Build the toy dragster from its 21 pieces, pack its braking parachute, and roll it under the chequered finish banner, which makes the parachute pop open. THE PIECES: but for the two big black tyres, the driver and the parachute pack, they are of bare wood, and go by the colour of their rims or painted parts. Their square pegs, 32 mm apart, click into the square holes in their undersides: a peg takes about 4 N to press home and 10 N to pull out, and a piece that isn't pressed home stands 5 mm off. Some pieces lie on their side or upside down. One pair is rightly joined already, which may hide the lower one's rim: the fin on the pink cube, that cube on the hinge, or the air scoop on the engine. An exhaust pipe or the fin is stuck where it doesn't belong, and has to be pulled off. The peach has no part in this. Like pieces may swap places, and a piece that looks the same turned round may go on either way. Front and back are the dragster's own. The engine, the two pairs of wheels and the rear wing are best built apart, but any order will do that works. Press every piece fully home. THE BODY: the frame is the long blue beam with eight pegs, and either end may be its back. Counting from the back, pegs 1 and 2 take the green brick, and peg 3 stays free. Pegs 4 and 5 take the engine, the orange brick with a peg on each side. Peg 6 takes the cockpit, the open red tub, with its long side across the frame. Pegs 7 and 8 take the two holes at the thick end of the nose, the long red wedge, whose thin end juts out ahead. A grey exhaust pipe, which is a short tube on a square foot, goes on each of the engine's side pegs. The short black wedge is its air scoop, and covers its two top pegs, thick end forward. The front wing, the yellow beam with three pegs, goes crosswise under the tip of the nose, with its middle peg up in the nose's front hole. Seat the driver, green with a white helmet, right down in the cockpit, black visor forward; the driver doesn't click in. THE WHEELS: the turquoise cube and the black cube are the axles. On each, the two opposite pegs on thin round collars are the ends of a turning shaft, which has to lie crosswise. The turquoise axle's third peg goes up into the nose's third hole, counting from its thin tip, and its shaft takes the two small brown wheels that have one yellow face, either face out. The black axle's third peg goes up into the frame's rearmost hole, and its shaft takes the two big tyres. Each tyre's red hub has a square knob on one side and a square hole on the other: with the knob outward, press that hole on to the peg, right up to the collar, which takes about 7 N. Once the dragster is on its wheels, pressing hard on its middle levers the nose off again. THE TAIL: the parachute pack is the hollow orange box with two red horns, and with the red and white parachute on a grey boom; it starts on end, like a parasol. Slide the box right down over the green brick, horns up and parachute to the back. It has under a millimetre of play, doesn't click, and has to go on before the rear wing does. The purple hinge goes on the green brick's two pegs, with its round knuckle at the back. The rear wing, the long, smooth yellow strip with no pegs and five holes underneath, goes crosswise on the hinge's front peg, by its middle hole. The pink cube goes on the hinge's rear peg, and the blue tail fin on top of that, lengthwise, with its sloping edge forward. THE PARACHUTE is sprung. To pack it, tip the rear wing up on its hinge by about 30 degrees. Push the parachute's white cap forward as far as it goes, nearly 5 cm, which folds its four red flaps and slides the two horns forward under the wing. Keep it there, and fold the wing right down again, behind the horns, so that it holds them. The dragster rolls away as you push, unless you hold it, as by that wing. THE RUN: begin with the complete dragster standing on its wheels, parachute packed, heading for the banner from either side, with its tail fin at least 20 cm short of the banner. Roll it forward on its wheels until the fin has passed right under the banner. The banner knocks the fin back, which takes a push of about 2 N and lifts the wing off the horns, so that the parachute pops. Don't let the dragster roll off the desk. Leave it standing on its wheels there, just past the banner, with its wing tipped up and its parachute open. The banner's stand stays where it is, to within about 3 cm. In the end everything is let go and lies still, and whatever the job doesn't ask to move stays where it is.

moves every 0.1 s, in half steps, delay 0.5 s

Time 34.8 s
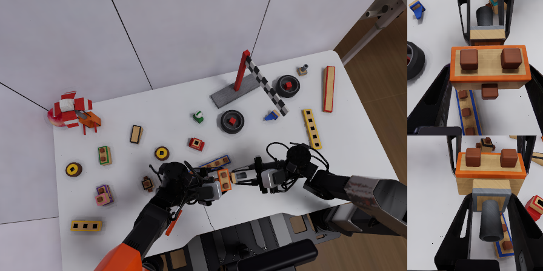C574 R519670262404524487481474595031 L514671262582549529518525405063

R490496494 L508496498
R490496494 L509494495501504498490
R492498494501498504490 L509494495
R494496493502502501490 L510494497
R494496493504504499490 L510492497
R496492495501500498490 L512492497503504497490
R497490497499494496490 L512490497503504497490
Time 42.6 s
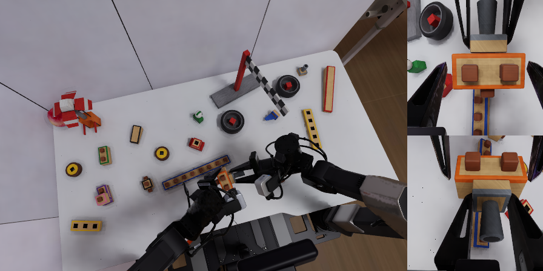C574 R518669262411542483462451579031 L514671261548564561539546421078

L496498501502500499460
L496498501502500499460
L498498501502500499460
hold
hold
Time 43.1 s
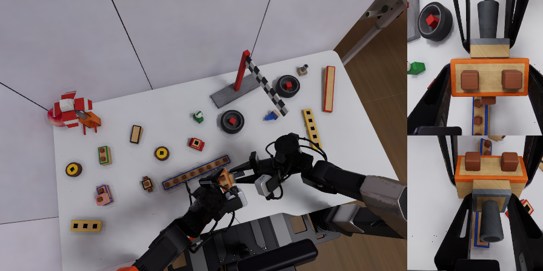C574 R518670262411542483462451579031 L515672263548564561539546420063

hold
hold
hold
R502502501500500500516
R502502499499500498516
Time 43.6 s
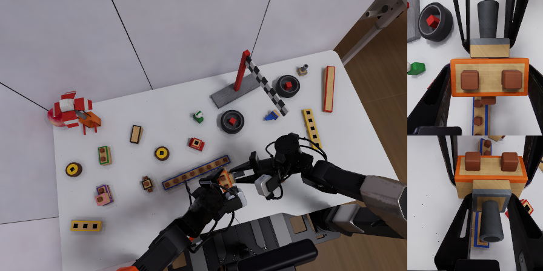C574 R518669262411542483462451579031 L515672263548563561539547421063

R516496504499500498514
R531486508
R552472515
R565464517
R550468517
R555478518499514502500
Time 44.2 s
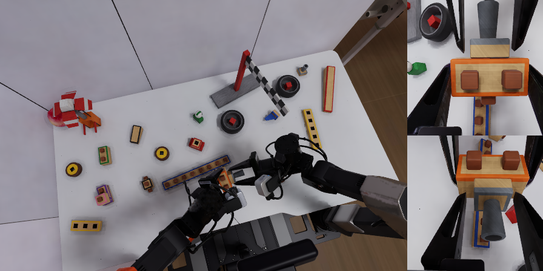C574 R518670262411543483461452579045 L515672263548563561539547421063

R566488515494518500500
R578494511491520498500
R573494525493524498500
R572498536493528498500
R565500540491526498500
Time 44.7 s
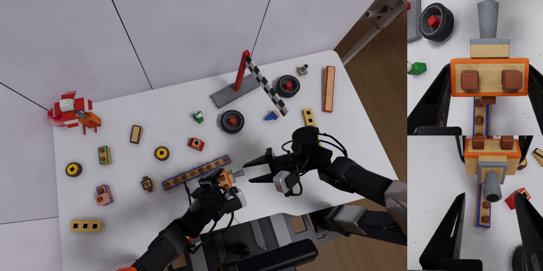C574 R529665264411543483461452579046 L515672263548563561539547421063

R563504547491526496500
R561506554489528497500
R557506555489528497500
R556510559489528497500
R555512564489528497500
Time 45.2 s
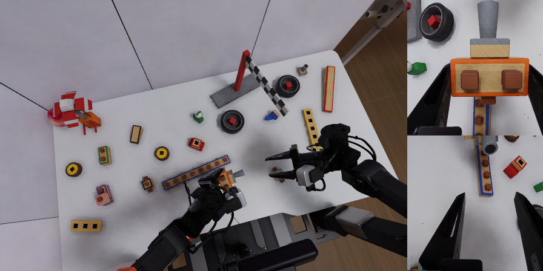C574 R545664269410544495475459588046 L515672263548563561539547421063

R552514560487526497500
R550516561487526497500
R551518565486528496500
R551518565486526496500
R550520567486526496496
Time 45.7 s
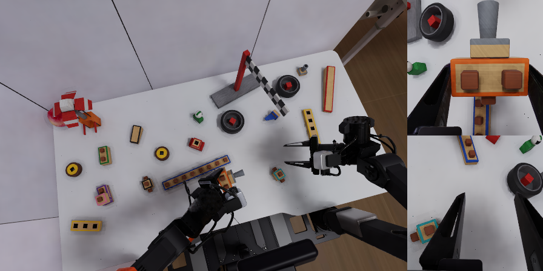C574 R559665280412546510493466594046 L515672263548563561539547421063

R549520571487526497500
R547520570487526497500
R547522570487526497500
R545522571487526497500
R545524573487524497500
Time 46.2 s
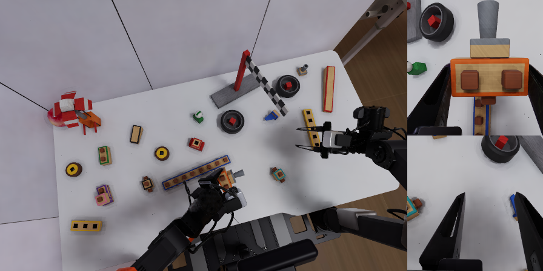C574 R570667294417550523511474596045 L515672263548563561539547421063

R541524572489524497500
R541526574489524497500
R539526572489524497500
R528520548491516498500
R524522547491514498500
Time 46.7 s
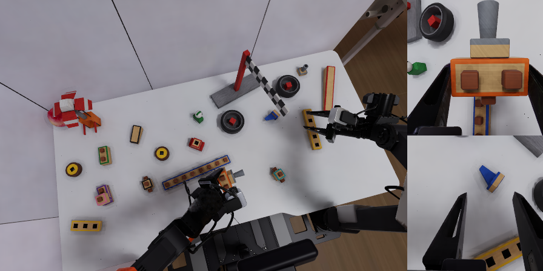C574 R580670310424554535531482594042 L515672263548563561539547421063

R529524560489520499500
R534528571489522499500
R524524549491514498500
R520526550489514499500
R522528562487518499500
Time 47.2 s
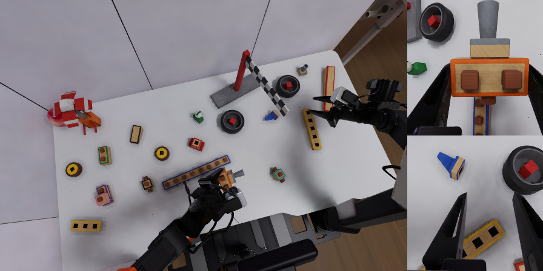C574 R588674324432559544546488588042 L515672263548563561539547421063

R522534573487520497500
R520542573487520497500
R516542572487518497500
R514542573487518497500
R507534548491512498500
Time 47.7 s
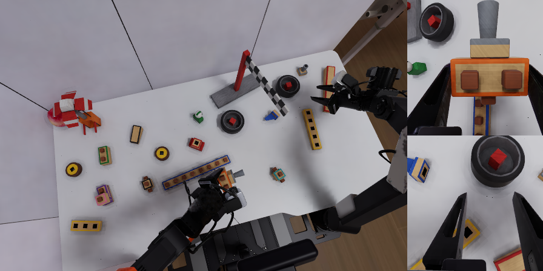C574 R593677338440563550559492580042 L515672263548563561539547421063

R502534545492510500500
R502532545492510500500
R501530548494508500500
R500532537492508500500
R500530531494508500500
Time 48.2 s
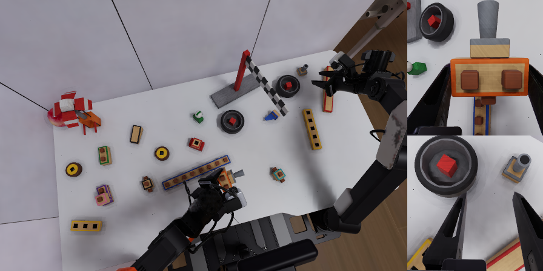C574 R599682355451568555572496570042 L515672263548563561539547421063

R499522519496504499500
R497520513496502499500
R497518513
R496518516496502499500
R496518516494504500500
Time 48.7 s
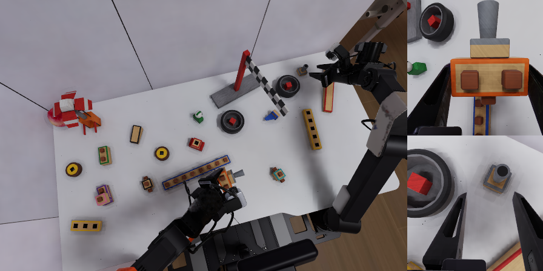C574 R600685365456570556577498563042 L515672263548563561539547421063

R496518516494504500500
R496518516
R496518509
R497516503
R498512501
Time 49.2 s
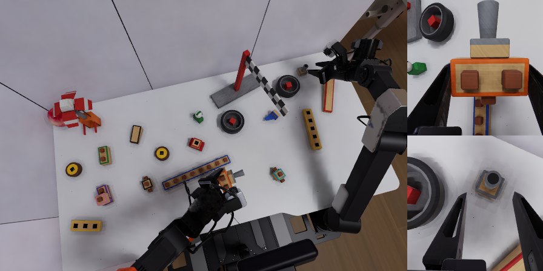C574 R600687368458571556579498562042 L515672263548563561539547421063

R498510501
R498508499
R498508499
R498504501
hold
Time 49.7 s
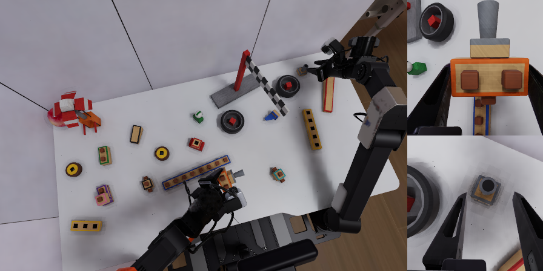C574 R600689371459572556580499561042 L515672263548563561539547421063

hold
hold
hold
hold
R500504506501500504500 L501500504495498495490
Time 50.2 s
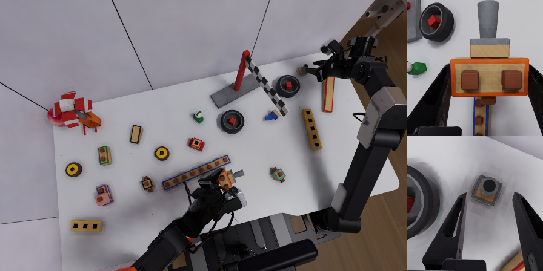C574 R599690371458572555580500561042 L515672263548563561539547421063

R499512513503500510500 L504500505488496493490
R494530514502500506500 L506498513480494489490
R489548511 L511498518475494484490
R490544509 L511496524474490482490
R489534505 L511498524472490483490
R497516505498498501460 L513496525470490481490
R499506502500498500460 L514496527470490481490
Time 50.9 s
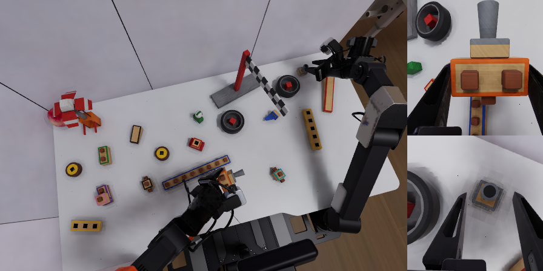C574 R598691372456570556580501561042 L515672263550565558542541419063

R501500502502500499472 L514496527472490481490
R500500500500500500484 L513498525472490481490
R499500498500500500484 L514498527472490481490
R500500500500500500484 L514498527470492483490
R504476499 L514498527470492483490
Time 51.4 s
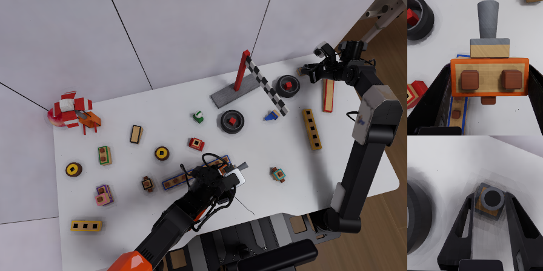C574 R597698374456571555580502560022 L519671267557569545552512415063

R506452500502498499490 L516496527470490481490
R490434501508498492490 L513498525472490483490
R475428499514500484490 L513498525475492484490
R467440495511498487490 L509498518482494488490
R457432489515496486490 L507498517485494490490
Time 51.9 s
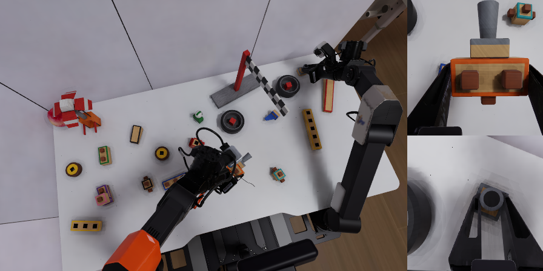C574 R597697374456571555580503560017 L523671272566569531558481420063

R463428487517500479490 L508500514482494486490
R458422483517500479490 L509498518482494486490
R455414479518498483490 L509498518482494488490
R460416474518498483490 L509498518480494489490
R463416473520500482490 L509498516480494487490
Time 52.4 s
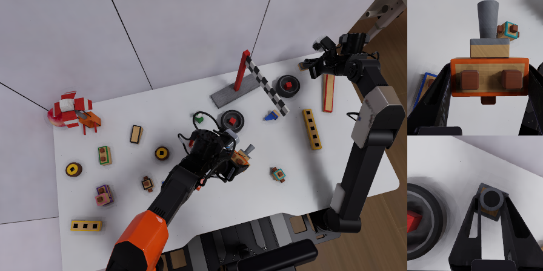C574 R593687373462572558579493561017 L526671276573565521558457431063

R473440478514500490490 L506500513488496493490
R475438476514500490490 L506500513490498493490
R480432472515502486490 L508496514484496488490
R470422467519502484490 L509496518482494486490
R476436473514500492490 L506500513488496493490
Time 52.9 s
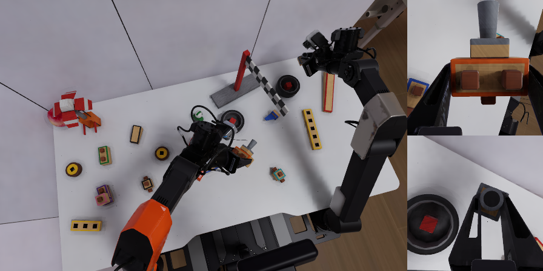C574 R586672370476571567577472557017 L529670279579559514556440443063

R479436469514500492490 L506498513490496493490
R486434464516504489490 L508496514485496490490
R478424458520502488490 L509496516482494486490
R481438468514500492490 L506498513489496491490
R486438466515502494490 L506500513490496493490
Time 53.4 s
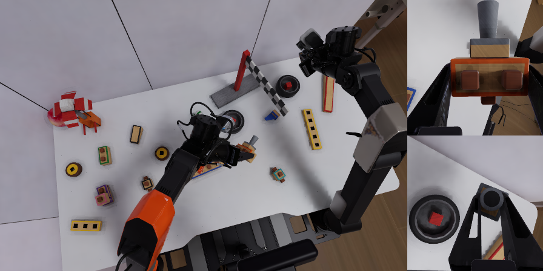C574 R580659364486565574574457552017 L531670282583554510552428454063

R491434461516504491490 L508498512485496490490
R488428451518504491490 L509494516484494486490
R490440463515502496490 L504498513490496493490
R493440458513502496490 L505500511490498493490
R497438453514504492490 L508498512482496488490
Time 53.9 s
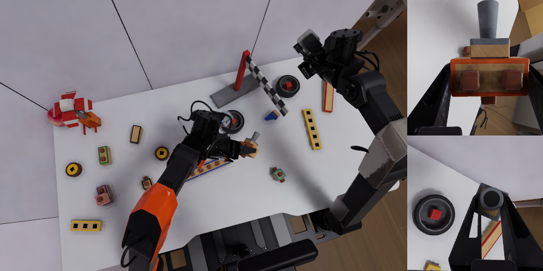C574 R577647357494558581571445544017 L533669285587548507547419466063

R495432445516504491490 L509498516482494486490
R496446457513502496490 L506500513490496493490
R500450454513502496490 L505500511490496493490
R504448449515506494490 L507500510483496490490
R504438439517506495490 L508498514482496488490
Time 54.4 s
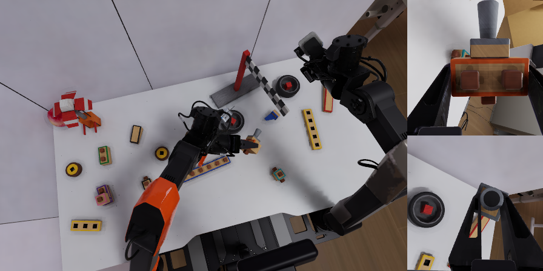C574 R576635349502549587568436535017 L535668287591541504541411479063

R502448454512502499490 L503500512489496491490
R504452449512502497490 L503504510490496493490
R510456439512506492490 L505504509485496492490
R507454429514504492490 L507500510482496488490
R504460447512502497490 L504500507490498493490
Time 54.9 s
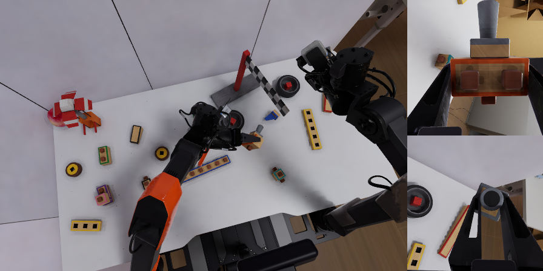C574 R576625339510540591565428525017 L537668290594533503533406493063

R500476442509500493490 L501506504493498496490
R500492432504500484490 L501502504493498496490
R495498422503498482490 L501500504492498494490
R485512432500494479490
R475534439494488472490
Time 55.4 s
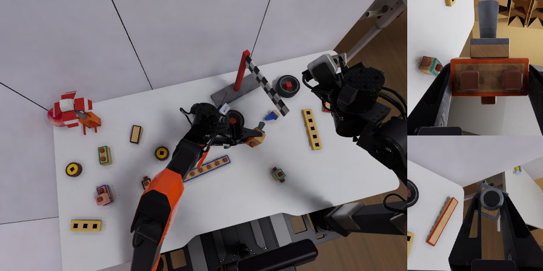C574 R577616327516531594561423515017 L539667292597526503526403505063

R478534458494490479490
R474540468492490479490
R471546469492488473490
R474542474494488477490
R474544472494488479490
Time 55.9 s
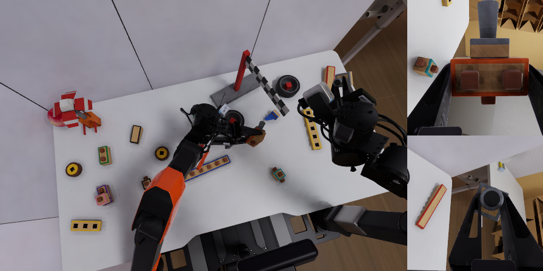C574 R576616312521526594549414513017 L540667293597523503522403511063

R472548468493488475490
R477538475495490481490
R477540475494488477490
R474552472492486471490
R478540479494490479490
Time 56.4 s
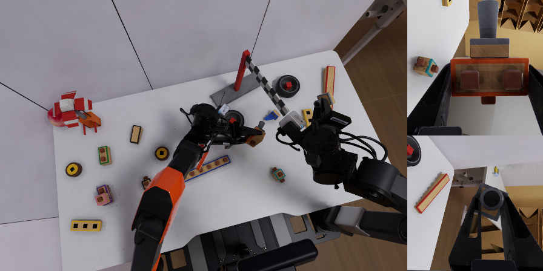C574 R570627305518528594528407522017 L540668293597523503522403511063

R479544477495488476490
R477550471496486472490
R473562462495482466490
R470562461495480466490
R474564459495478466490
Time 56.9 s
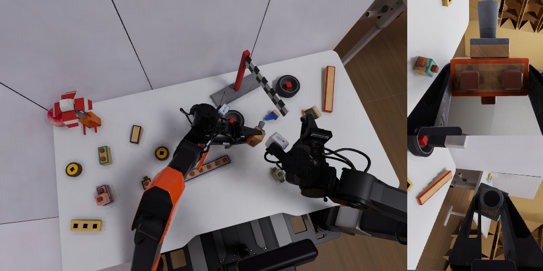C574 R564637299515529594508404529017 L540667293597522503522403511063

R476562457497478466490
R475560455498478469490
R473562454498476469490
R481542470500484479490
R473538470499484490490
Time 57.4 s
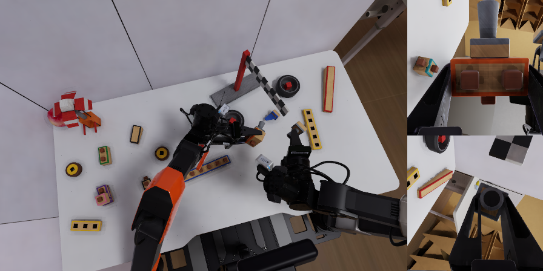C574 R559650291510530595480407531017 L540667293597522503522403511063

R463542465496480495490
R458550460496476493490
R445536468494480510490
R435520475491484525490
R433498490489490534490
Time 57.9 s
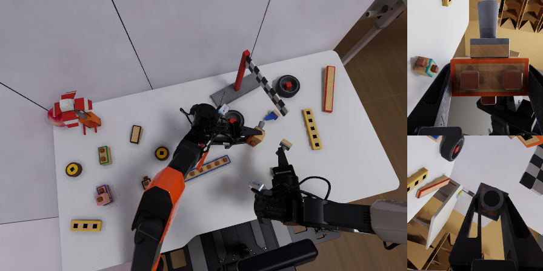C574 R554662282501530596456414527017 L540667293597522503522403511063

R438486501491494536490
R446472509493496535490
R458470512494498531490
R470472512497498526490
R477474513497498519490
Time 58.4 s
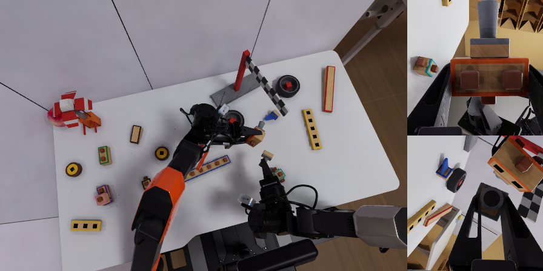C574 R541669275483533593460412525017 L540667293597522503522403511063

R484478511499500517490
R487478512500500515490
R488482510499500511490
R499490513498500507490
R504496515
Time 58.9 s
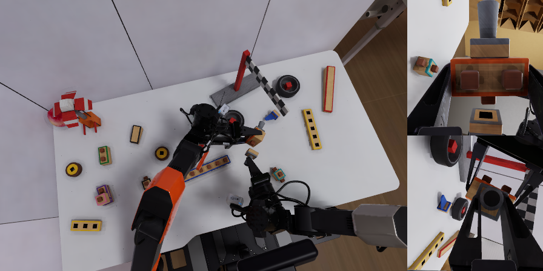C574 R530664275471532590482406528017 L540667293597522503522403511063

R511500518
R512500520
R511498516
R507496510
R505496505
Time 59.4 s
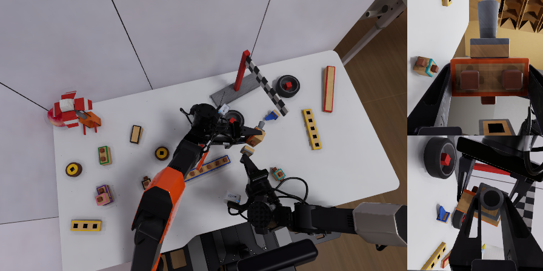C574 R527661277467531589489405529017 L540667293597522503522403511063

R503496503
R503496503
R503496503
R503496503
hold
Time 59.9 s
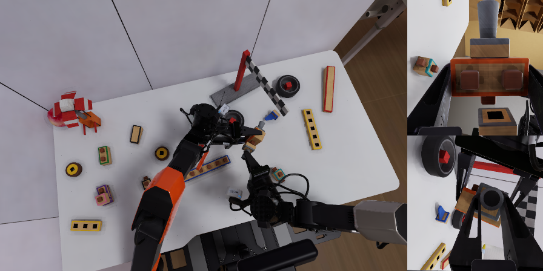C574 R528662279467531589489405529017 L540667293597522503522403511063

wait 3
R499506496502502499490
R498510492
R497514488501502496490
R496516487501502496490
R498514492
R498512501501504498490
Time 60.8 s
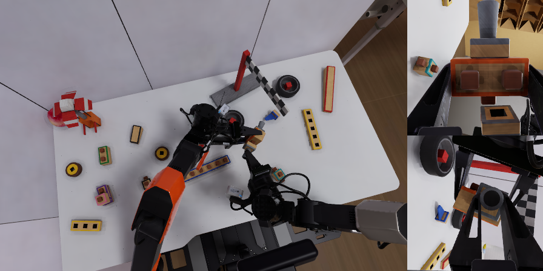C574 R529661280467531589491405529017 L540667293597522503522403511063

R501510502
R498508499
R498506499
R498504499
R498504499
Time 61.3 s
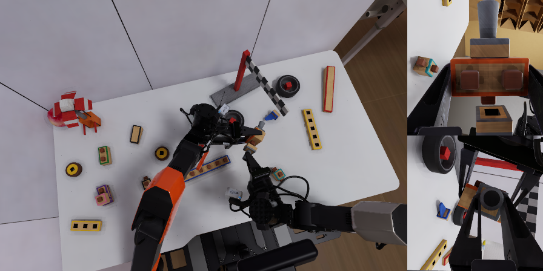C574 R529663279470530591490405528017 L540667293597522503522403511063

R498504499
hold
hold
hold
hold
R501500502498498501490
